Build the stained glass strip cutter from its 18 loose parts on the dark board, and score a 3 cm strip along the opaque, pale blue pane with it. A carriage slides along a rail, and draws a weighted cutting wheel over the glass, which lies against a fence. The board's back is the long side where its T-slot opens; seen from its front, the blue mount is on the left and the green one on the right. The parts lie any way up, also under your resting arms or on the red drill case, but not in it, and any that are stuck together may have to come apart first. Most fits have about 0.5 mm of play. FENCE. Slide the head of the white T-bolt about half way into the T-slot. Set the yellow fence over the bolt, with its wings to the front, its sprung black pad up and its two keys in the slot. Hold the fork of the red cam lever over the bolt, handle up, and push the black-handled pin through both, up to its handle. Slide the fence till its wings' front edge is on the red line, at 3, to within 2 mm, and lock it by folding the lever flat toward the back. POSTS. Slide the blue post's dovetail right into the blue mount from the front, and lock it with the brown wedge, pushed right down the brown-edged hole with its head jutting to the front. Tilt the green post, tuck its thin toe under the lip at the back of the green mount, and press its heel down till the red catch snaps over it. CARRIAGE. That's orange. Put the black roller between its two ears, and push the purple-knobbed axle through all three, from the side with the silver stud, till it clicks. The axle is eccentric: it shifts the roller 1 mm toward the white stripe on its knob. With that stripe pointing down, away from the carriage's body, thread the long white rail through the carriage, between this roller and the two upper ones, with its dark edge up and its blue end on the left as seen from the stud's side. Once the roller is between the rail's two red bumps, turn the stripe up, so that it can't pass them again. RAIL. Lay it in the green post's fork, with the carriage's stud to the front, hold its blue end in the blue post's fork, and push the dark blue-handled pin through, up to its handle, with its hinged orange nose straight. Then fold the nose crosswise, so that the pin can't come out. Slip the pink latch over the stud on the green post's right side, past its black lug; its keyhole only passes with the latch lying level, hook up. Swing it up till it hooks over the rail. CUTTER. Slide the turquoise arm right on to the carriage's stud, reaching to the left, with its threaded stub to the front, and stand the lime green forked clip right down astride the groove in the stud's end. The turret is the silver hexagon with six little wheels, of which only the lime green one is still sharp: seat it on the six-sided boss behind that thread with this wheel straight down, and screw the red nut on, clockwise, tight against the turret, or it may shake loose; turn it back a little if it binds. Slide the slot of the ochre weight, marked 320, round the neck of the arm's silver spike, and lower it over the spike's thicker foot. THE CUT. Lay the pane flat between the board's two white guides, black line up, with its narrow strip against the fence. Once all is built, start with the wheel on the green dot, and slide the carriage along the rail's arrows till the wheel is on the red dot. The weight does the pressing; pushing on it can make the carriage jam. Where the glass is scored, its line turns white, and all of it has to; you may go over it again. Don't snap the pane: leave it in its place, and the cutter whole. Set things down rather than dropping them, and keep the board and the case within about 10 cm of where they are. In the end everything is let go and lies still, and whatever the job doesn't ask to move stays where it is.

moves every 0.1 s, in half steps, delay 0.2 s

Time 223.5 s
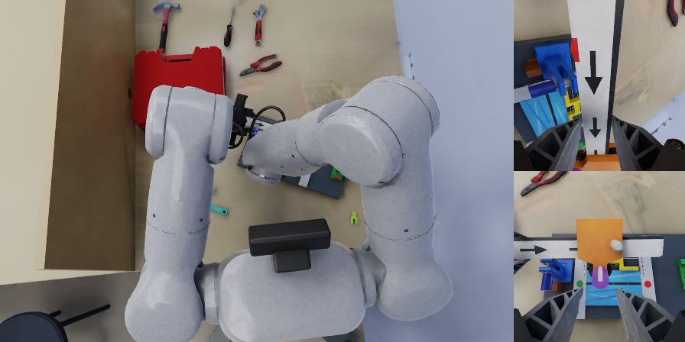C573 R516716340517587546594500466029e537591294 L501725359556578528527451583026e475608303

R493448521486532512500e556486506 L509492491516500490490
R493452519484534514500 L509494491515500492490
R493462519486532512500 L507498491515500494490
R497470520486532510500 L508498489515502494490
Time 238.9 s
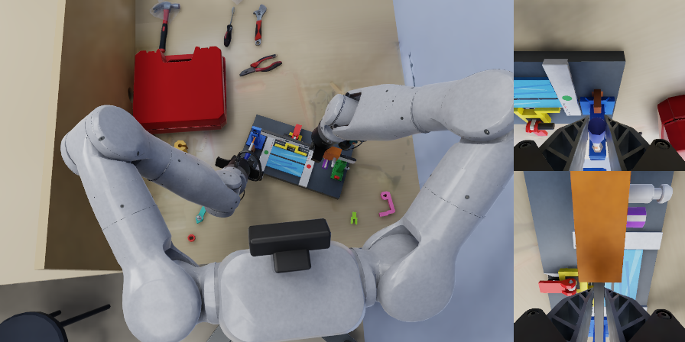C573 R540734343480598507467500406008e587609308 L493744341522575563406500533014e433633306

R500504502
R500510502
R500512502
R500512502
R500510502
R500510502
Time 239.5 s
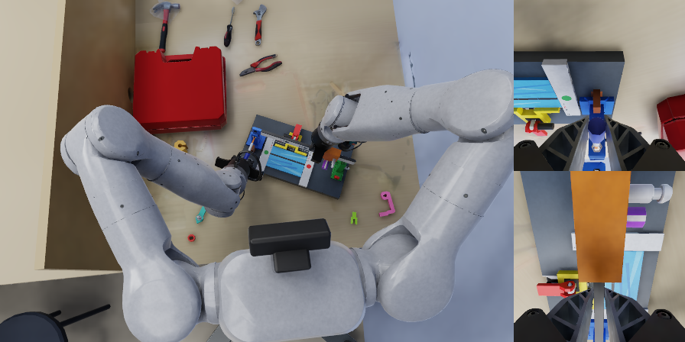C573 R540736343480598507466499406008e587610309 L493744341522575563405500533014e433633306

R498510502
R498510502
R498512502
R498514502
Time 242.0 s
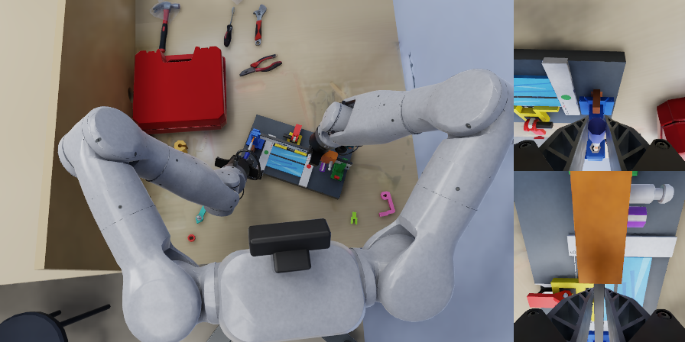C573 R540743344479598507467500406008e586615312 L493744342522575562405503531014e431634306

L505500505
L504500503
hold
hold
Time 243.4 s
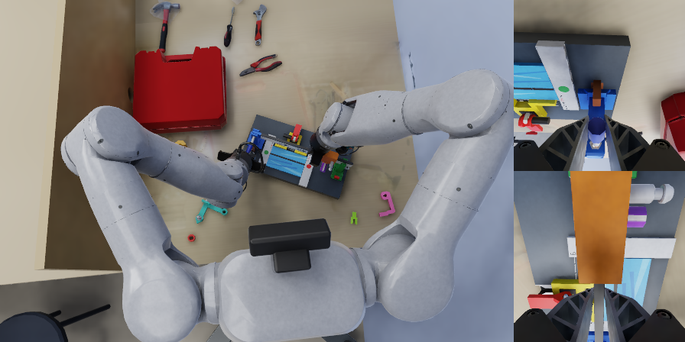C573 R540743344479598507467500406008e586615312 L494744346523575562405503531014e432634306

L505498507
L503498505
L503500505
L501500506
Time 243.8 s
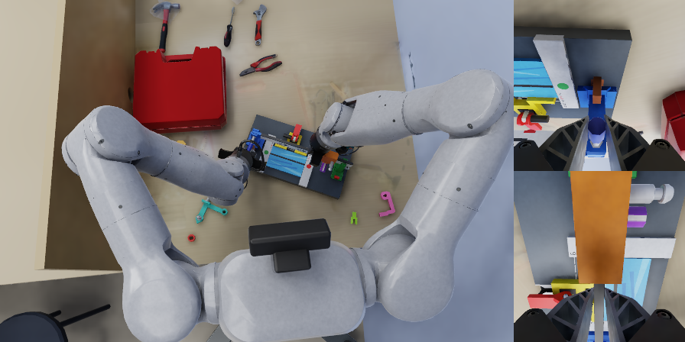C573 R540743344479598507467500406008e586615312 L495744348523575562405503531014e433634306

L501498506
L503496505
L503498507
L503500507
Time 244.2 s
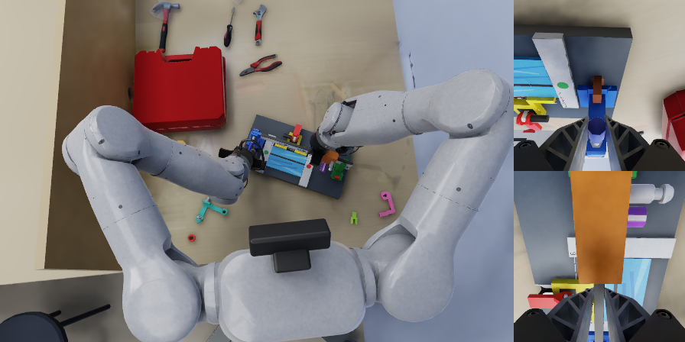C573 R540743344479598507467500406008e586615312 L495744348523575562405503531014e433634307

L503500508
L501500508
L501500506
L501500504
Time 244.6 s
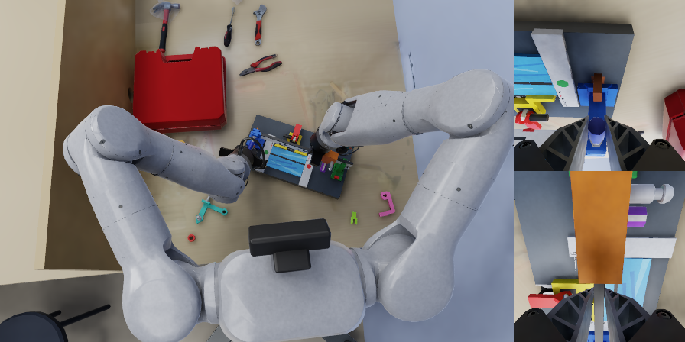C573 R540743344479598508467500406008e586615312 L496744349523575562405503531014e433634307

L501500504
hold
hold
hold
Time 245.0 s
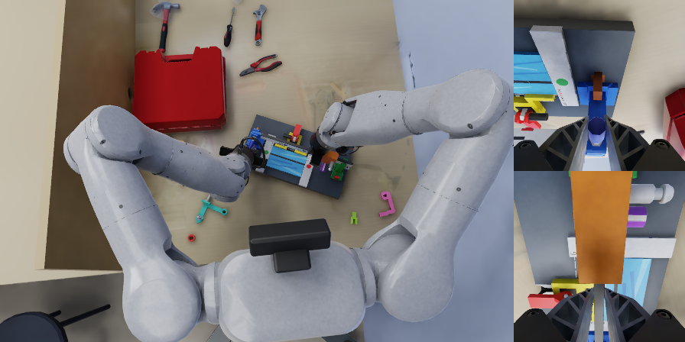C573 R540743344479598507467500406008e586615312 L496744350523575562405503531014e433634307

hold
L502500502
R498500500 L504500503
R498500500 L501500504
R498500502 L499500504
L499498504
L501498504
R500500502 L501498506
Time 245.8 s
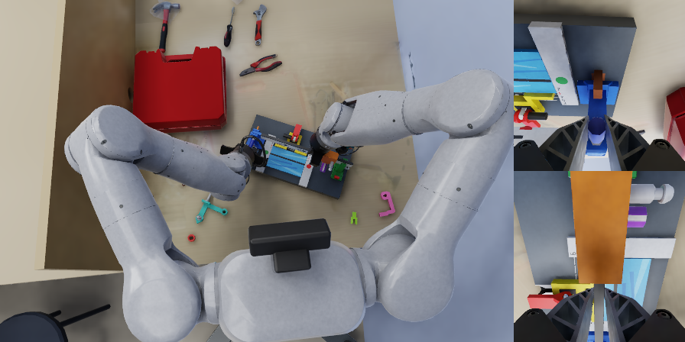C573 R540743344479598507467500406008e586615312 L496744351523575562405503531014e433634307

L501500506
L503500507
L505500509
L505498511
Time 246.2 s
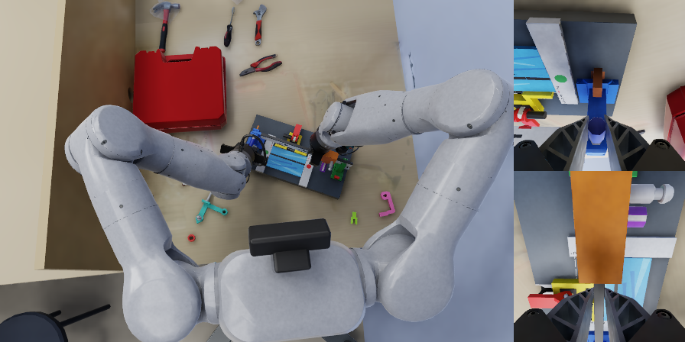C573 R540743344479598507467500406008e586615312 L496744352523575562405503531014e433634307

L503500510
L503500508
L505500509
L503500505
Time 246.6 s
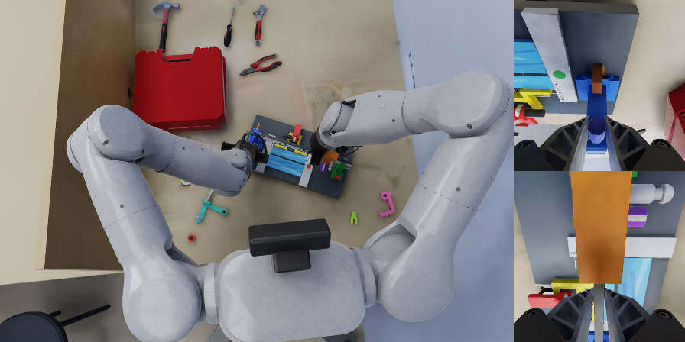C573 R540743344479598507467500406008e586615312 L497744353523575562405503531014e434635307

L501500504
L501500504
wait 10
R498500498498500500515 L500500502
R498500498498500500515 L500500500
R504482501500500500511 L500500500500500500514
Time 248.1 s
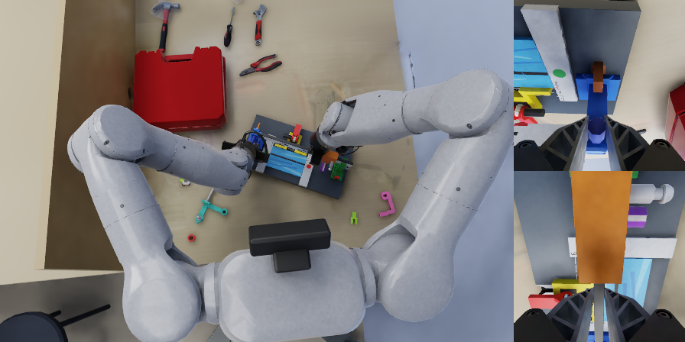C573 R540743344479598507467500406009e586614312 L497744354523575562405503531014e434635307

R510466499 L500500500500502500514
R512456498 L493478481500502500512
R512456498 L485456462
R495474509506516503479 L474460468499516504507
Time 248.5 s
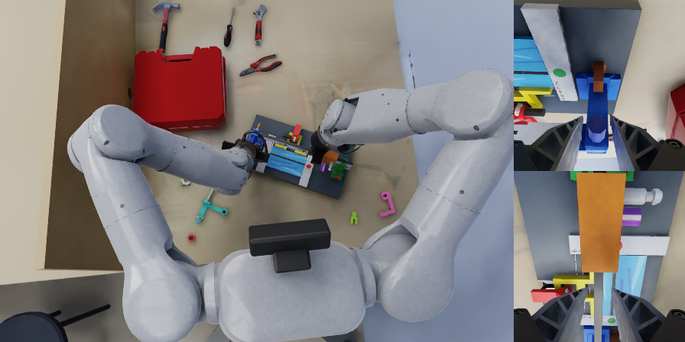C573 R541739343479598507467499406021e587612310 L497743353523575562405503531025e433634307

R479490519509532505479 L464476485499530508507
R470500514509536507491 L450486493497534510500
R468502514507534507500 L450486493497534510500
R468502514505534507500 L448484495499534510500
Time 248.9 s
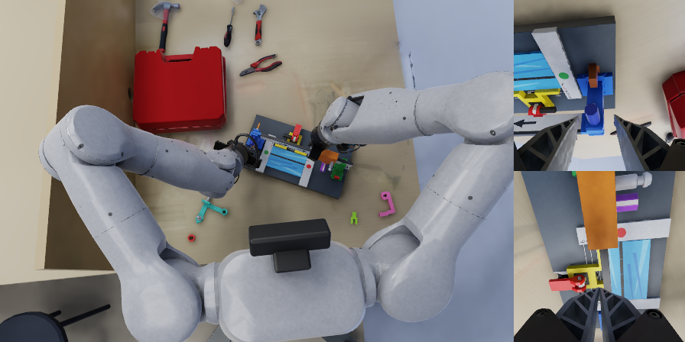C573 R539734346479597515453503412000e589610308 L493737348530577557411501546032e428625302

R467502516503536507500 L450484495499534510500
R466504513499536506500 L448486497499534510500e496454473
R466502515497536506500 L450486495497534508500e501458478
R465502517495534507500 L448486495497534510500
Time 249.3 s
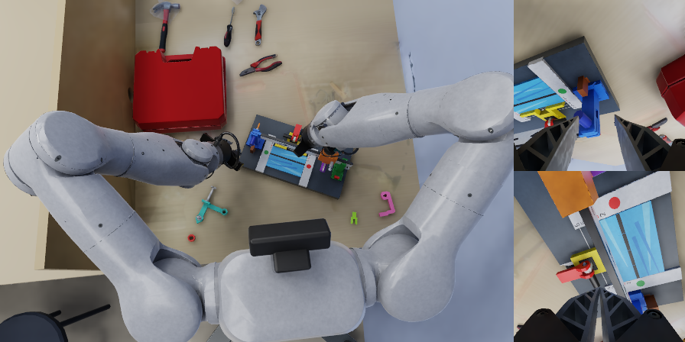C573 R533734350479595524431503428000e589613310 L484734346539580546426497568033e423617295

R465502517493534507500 L450486497499534510500
R467502520489534507500 L450486497499534510500
R465502519487532506500 L450486495499534510500
R467502520485532506500 L452486495499536510500
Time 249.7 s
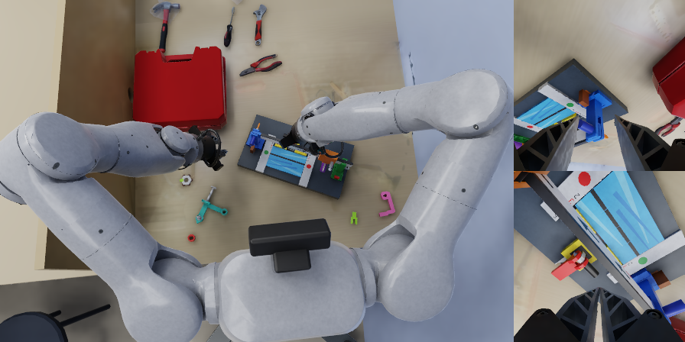C573 R526734353481595525414496449000e585616314 L475732344545583533447495585033e423610291

R467502518483532508500 L454486496497536510500
R467502520481530507500 L470492500499518506500
R469502520479528509500 L488498502
R467502520479526509500 L499502496
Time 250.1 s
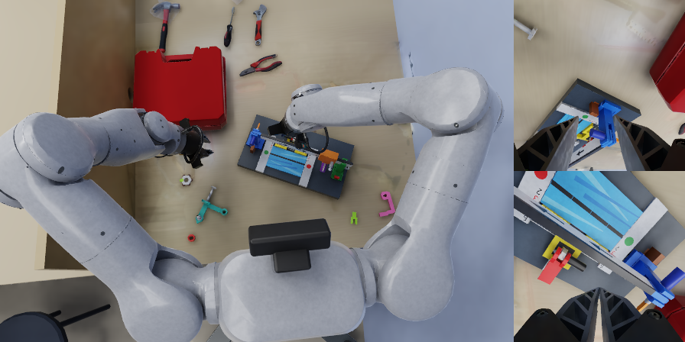C573 R519735356481597518405487472000e580620317 L467729343547586520470494595033e424607289

R469502520477526509500
R467502518474524511500
R469502520474524511500
R471502520472522510500
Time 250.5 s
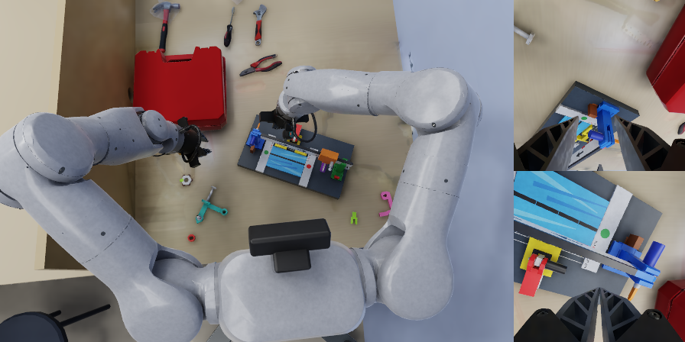C573 R513735359477597505403477494000e576625319 L466729343546586520470494595033e424607289

R469502518472520512500
R471504518472518512500
R476504515474514512500
R482504512482510510500
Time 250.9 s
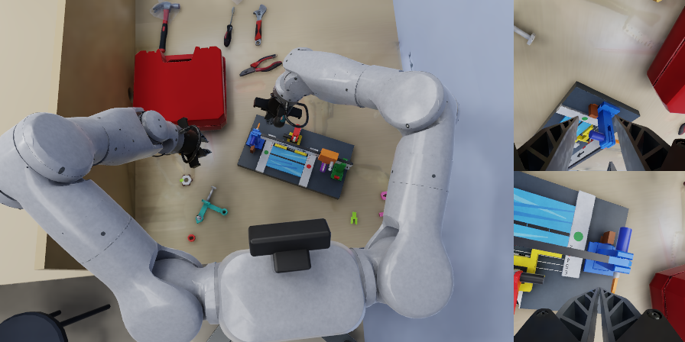C573 R507734363468594489406470515000e571631322 L466729342546586520470494595033e424607289

R487510508489506507500
R489512505491504505500
R490512503492504503500
R492512503492504503500
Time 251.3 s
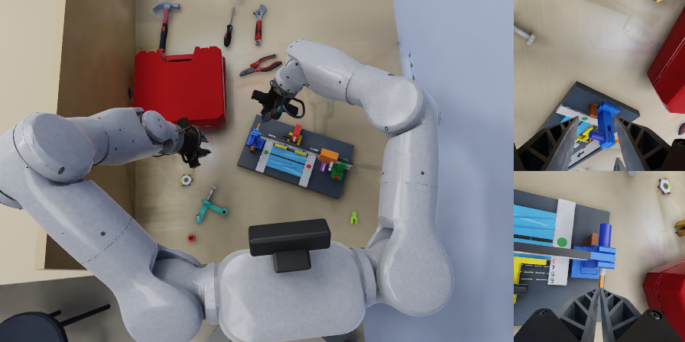C573 R503735365462590480409467525000e567639324 L466729342546586520470494595033e424607289

R489512505491504505500e496536501
R492512503491504505500e496540501
R492508501495504505500
R498504502
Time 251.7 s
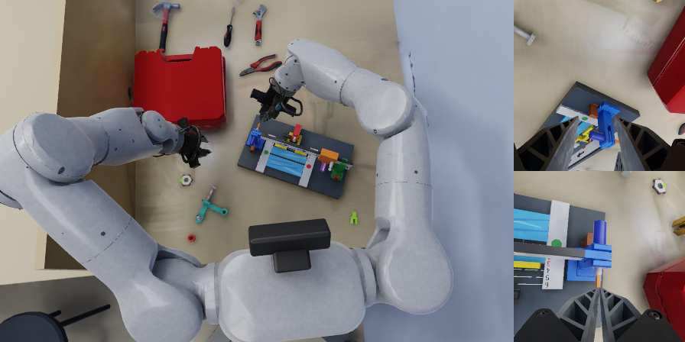C573 R502737366459588476410467530000e565644324 L466729342546586520470494595033e424607289

hold
hold
hold
R500504500
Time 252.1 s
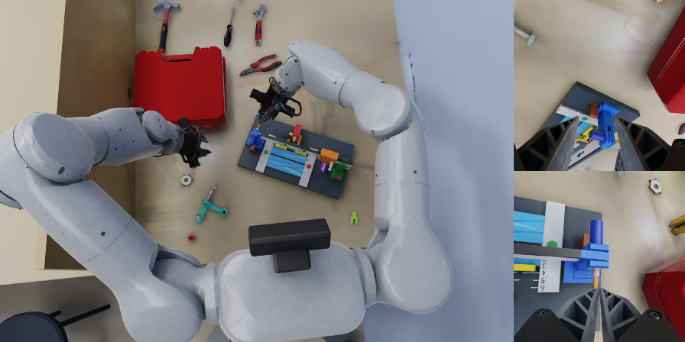C573 R501738366458587475411466531000e565646324 L466729342546586520470494595033e424607289

R502510500
R502514500
R502514500
R500512500
R500514498
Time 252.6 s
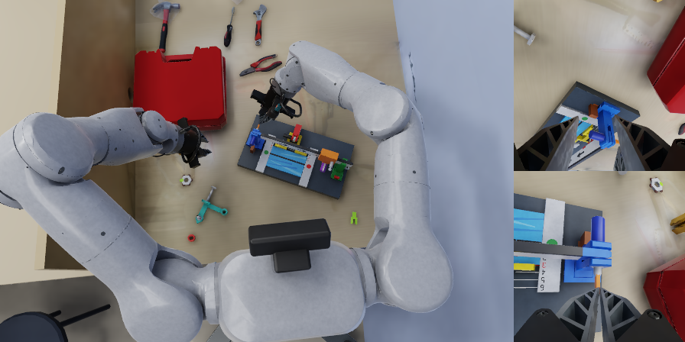C573 R501740366457587475412466531000e565647324 L466729342546586520470494595033e424607289

R500512498
R500512498e502518498
R500510498e502518498
R499508496
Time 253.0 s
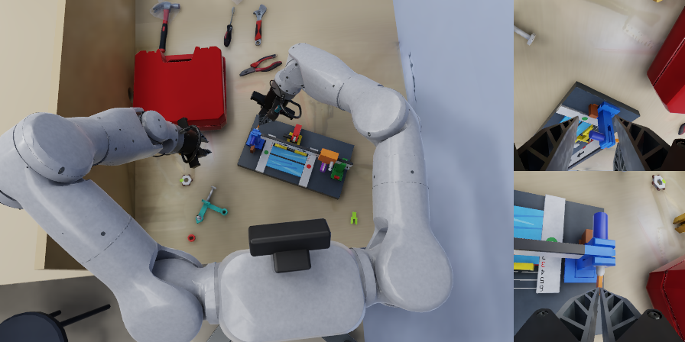C573 R501742366458587475411466531000e564649324 L466729342546586520470494595033e424607289

R501508496
R499508496
R499508494
R499508492
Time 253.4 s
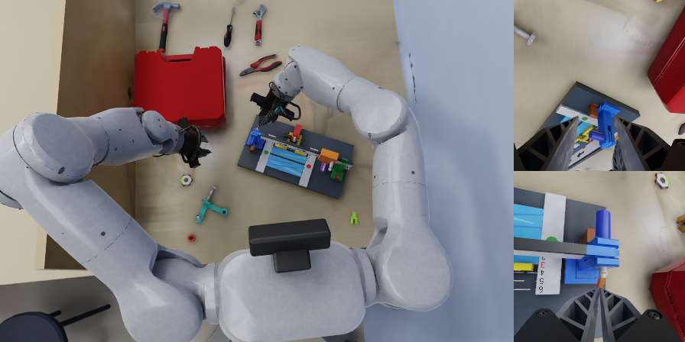C573 R501743365458587476411466531000e565651324 L466729342546586520470494595033e424607289

R497506492
R499506492
R499504492e508510499
R501504492e508512497
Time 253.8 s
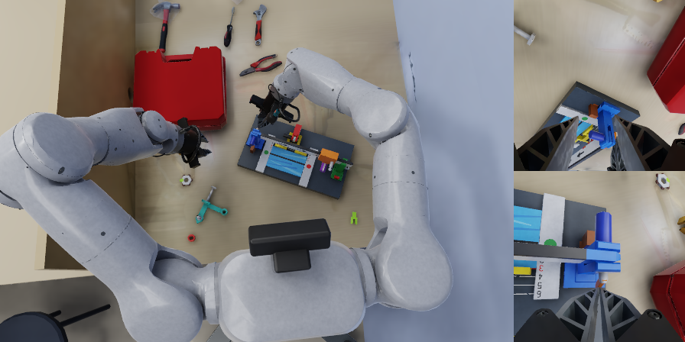C573 R500744364457587476412465531000e565651324 L466729342546586520470494595033e424607289

R499502496
hold
hold
hold
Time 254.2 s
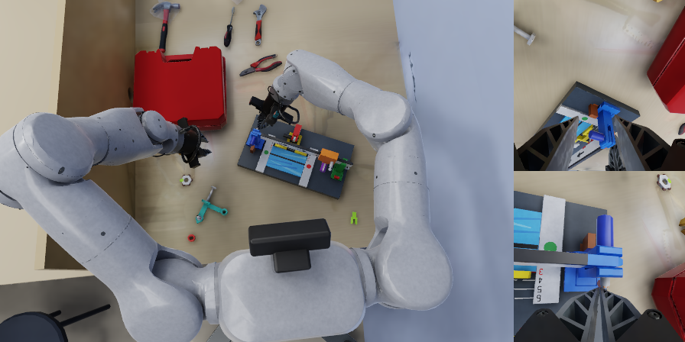C573 R500745363457587475411466531000e566653324 L466729342546586520470494595033e424607289

hold
R505498509
R507498519
R505474519
R501452510
R499436508
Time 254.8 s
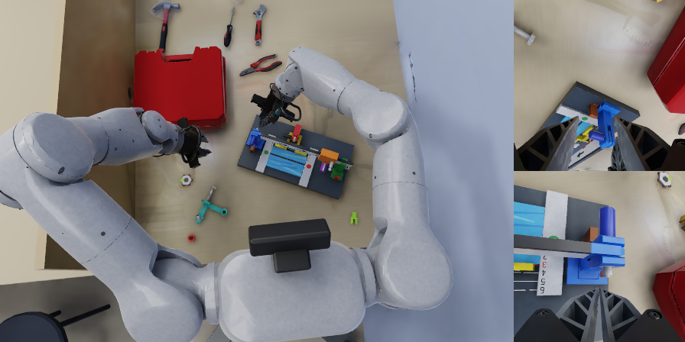C573 R502744365458587475411466531000e566653324 L466729342546586520470494595033e424607289

R501434506
R527448494509492493539
R555464485518482488539
R550478487514486490528e552468489
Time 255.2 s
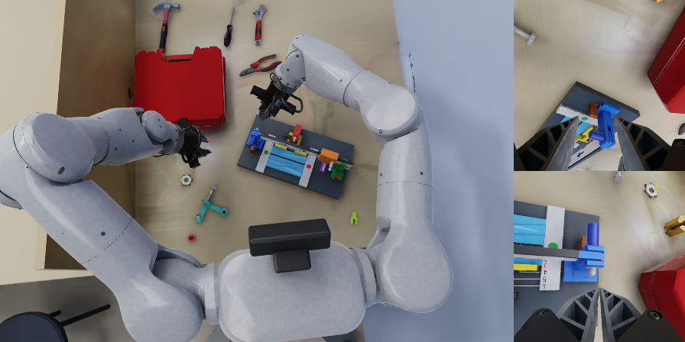C573 R502733366459588475411467530005e569646324 L466729342546586520470494595033e424607289

R553478485513486492508e552474487
R558478478516480490500
R547480484511486491500
R551484485511484491500
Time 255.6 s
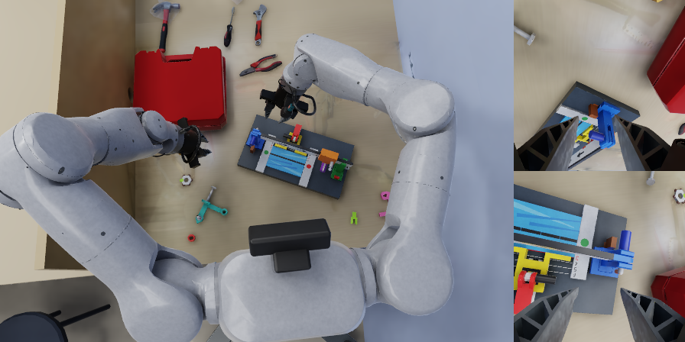C573 R513729363469593481405472514038e578639322 L466729342546586520470494595033e424607289

R564488479514476488500
R549490483509482491500
R549492483507482493500
R562496476509474491500
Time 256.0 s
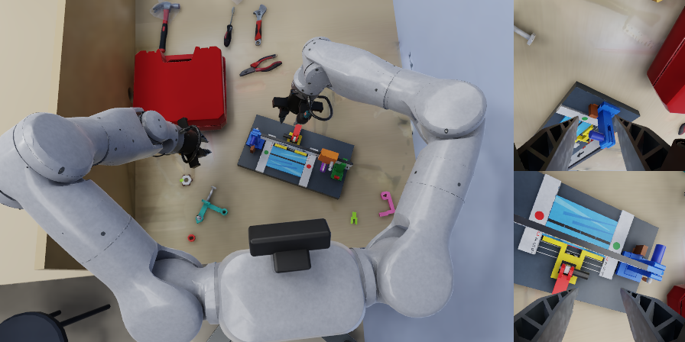C573 R523726359479597486402478498038e587633318 L466729342546586520470494595033e424607289

R549496481507482493500
R543496482505486495500 L528500500500506502500
R551498481505480493500 L559500498499512504500
R555500480503478490500 L577500495498516502500
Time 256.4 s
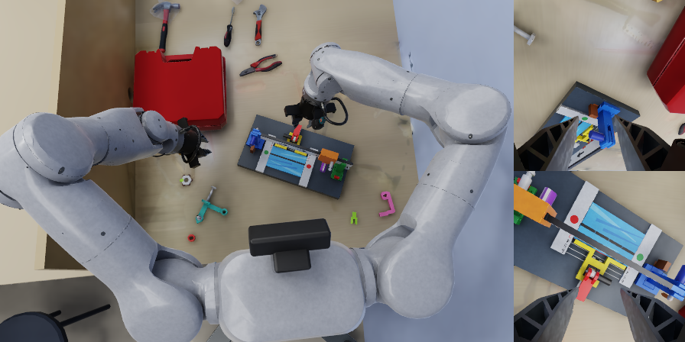C573 R533725356486598489403484483038e594631315 L467729343546587520471494595033e425607290

R556500478501480490500 L577504495498516502500
R558500478499478490500 L577504495497516504500
R560500478499478490500 L575502496499516504500
R558500476497480492500e504458484 L575502496500516502500
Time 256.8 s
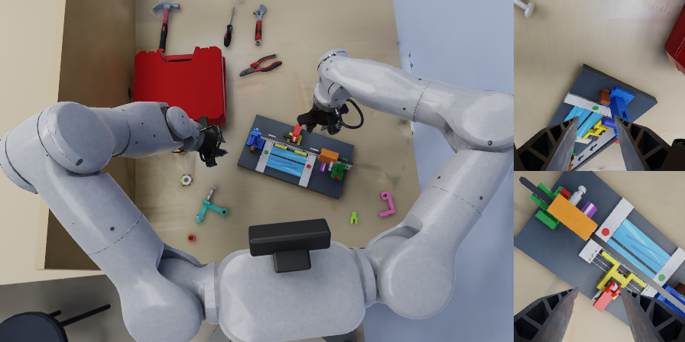C573 R544725352495599490406492467038e599630311 L480729342546588514480494598033e432607294

R558500474493482491500e469412492 L575504496498516502500e557502526
R565494481496480485500 L575502496497516504500e561500525
R565490485494478483500 L575502496499516504500
R562496478490480484500e441434500 L577502495499516504500
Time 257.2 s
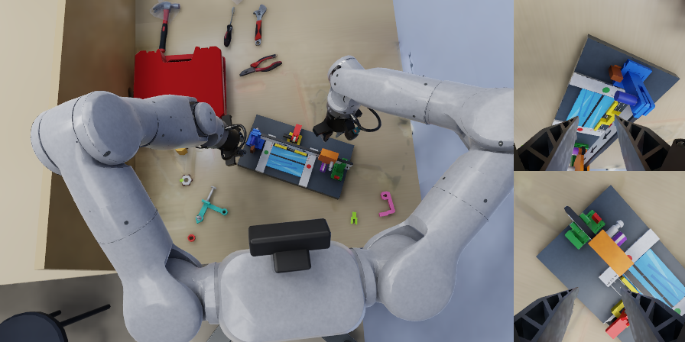C573 R556726347502599486412496453038e599622308 L495730341545589509491495599033e441607299

R565496483492480483500 L576504495497516504500
R563496481490482482500 L577502495498516502500
R560500474486484486500e455472506 L577502497500516502500
R562500478486484484500 L577502495499516504500
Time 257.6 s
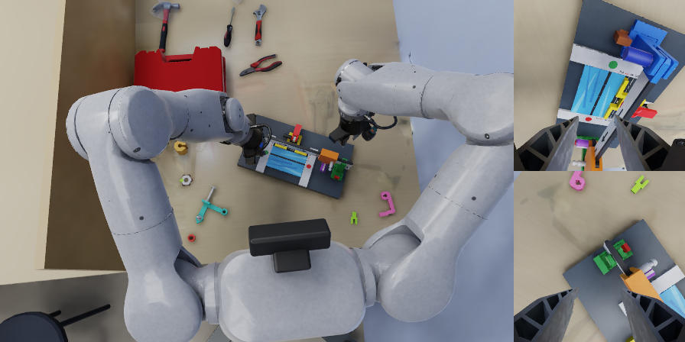C573 R568726343515597482419501441038e590611308 L509730341543590503502496600033e452608303

R563502481484488482500 L577502495497516504500
R560506478482492483500e457498516 L579502495498516502500
R562508478482492483500 L577504497500514502500e564516507
R559508480482494483500 L577504495498514502500e564518505
